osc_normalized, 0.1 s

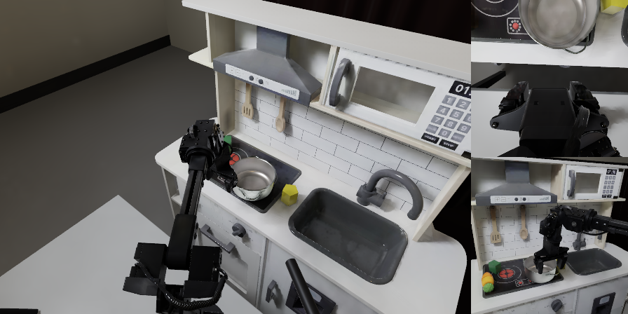R 225 124 116, 17 -1 -98, -2 -100 1, 56. Camera -112 -168 592, 59 44 -67, 59 -81 0

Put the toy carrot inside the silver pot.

[0.098, 0.128, -0.025, 0.006, -0.022, -0.011, -1.00]
